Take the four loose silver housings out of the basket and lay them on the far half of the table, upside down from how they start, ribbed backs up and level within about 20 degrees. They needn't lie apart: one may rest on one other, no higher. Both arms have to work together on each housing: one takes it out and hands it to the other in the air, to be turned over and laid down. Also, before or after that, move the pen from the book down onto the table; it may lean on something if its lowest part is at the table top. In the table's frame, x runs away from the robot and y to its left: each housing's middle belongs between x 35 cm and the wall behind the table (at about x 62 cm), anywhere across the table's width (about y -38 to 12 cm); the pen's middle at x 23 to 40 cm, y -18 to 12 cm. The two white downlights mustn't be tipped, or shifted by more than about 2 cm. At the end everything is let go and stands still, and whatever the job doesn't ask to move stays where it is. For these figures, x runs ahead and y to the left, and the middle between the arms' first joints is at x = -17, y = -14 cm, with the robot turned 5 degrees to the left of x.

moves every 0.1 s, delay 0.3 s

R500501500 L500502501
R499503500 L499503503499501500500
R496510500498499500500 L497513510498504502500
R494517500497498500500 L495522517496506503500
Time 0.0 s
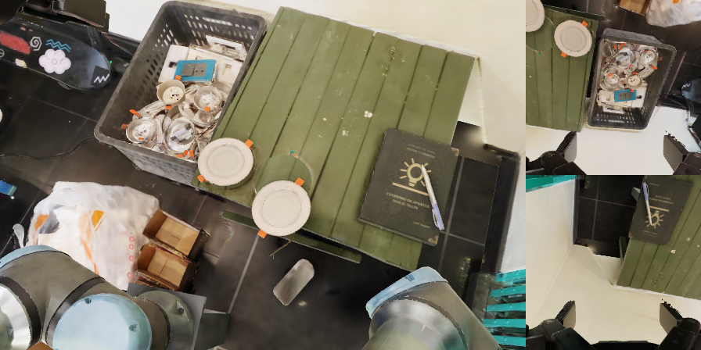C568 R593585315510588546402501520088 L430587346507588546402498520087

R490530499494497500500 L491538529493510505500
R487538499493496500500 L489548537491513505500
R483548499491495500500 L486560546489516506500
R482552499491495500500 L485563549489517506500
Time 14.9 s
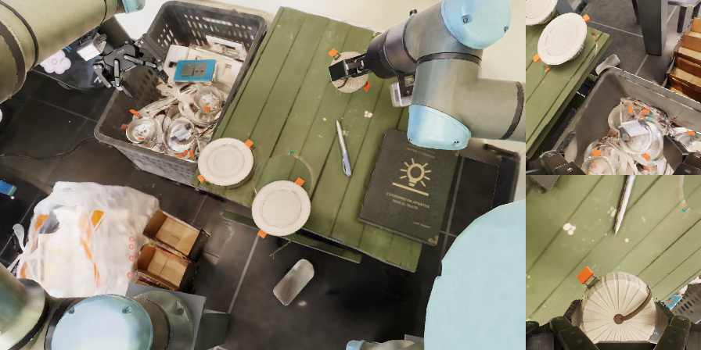C568 R528660372468588536408481465077 L416675377533589468406528481087

R533543503483500485490 L471547502512492515500
R525539502488500489490 L480546500508495510500
R511535500494500495490 L492543500503498504500
R506531501497500497490 L497541499
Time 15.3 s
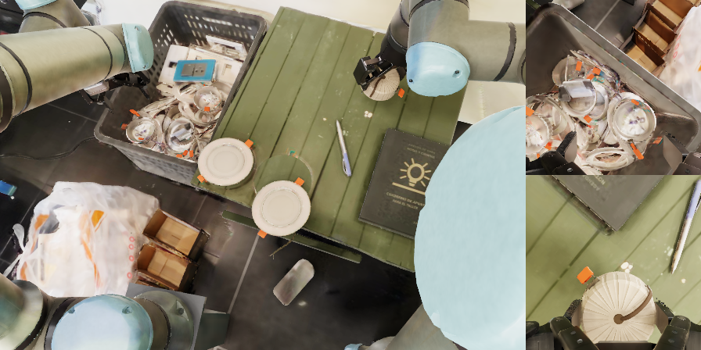C568 R545673374493599509405496469077 L399689379506600495405504470087

R501522501 L500535499
R501516500 L500530499
R499509500 L500517499
R499508500 L500509499
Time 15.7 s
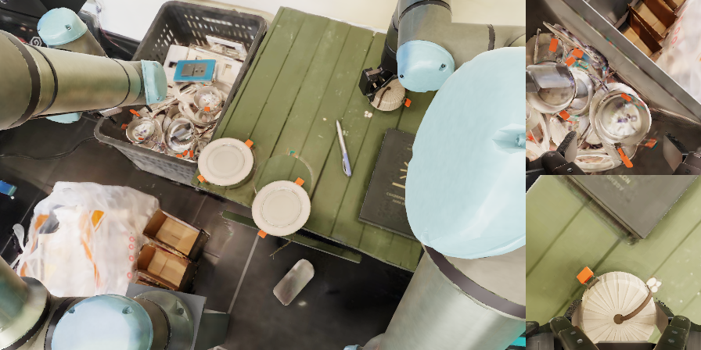C568 R550686374500600500405500469077 L395704379500600500406500467087

R499504500 L500502499
R500503500
hold
hold
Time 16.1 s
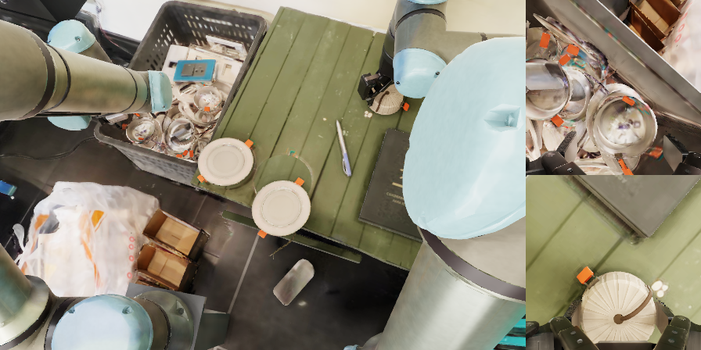C568 R550689374500600500405500469077 L395710379500600500406500467087

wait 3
R500499500500500500514 L500504500
R500499500500500500510 L501507500
R500493500500500500510 L501513501
R500487500500500500506 L501516501
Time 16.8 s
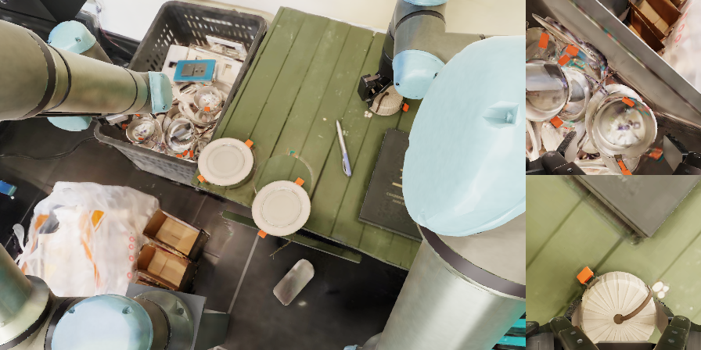C568 R550690374500600500405500469077 L395710379500600499406500467087

R500474500 L501517501
R500466500 L501514502
R500460501 L501511502
R500460501 L500509502
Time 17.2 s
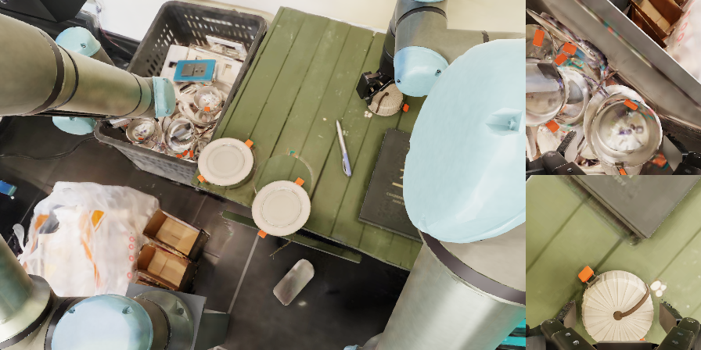C568 R550687374500600500405500469087 L395715379500600499406500467087

R500468501 L500507501
R500476500 L500507501
R500489500 L500506501
R500494500 L500505501
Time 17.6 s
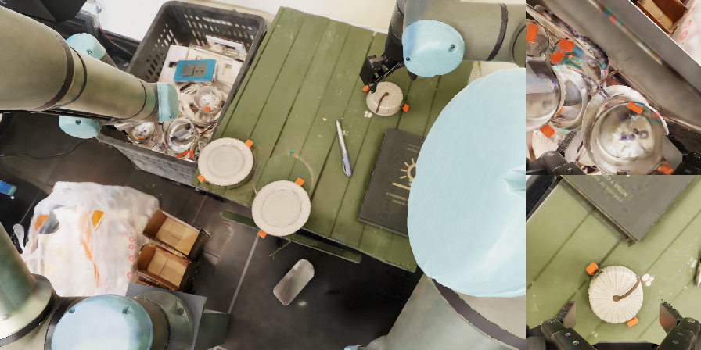C568 R550674374500600500405500469087 L396719379500600499406500467087

hold
hold
hold
hold
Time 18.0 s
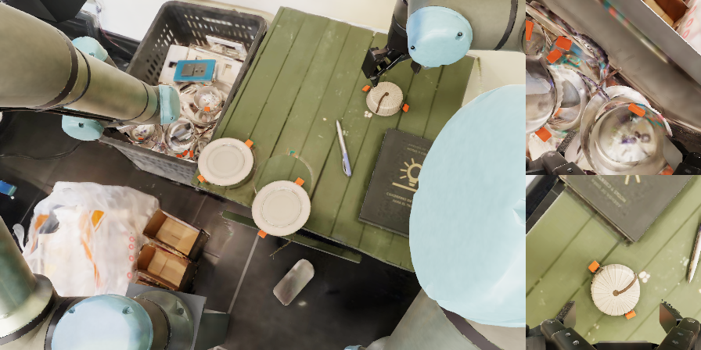C568 R550670374500600500405500469087 L396721379500600499406500467087

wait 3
R499497500 L500499500501500500460
R499495500501500501500 L500499500501500500460
R495488499503500503500 L500499499500500500460
R492485498504500504500 L500499499499500500460
R485480497508500507500 L500496499500500500460
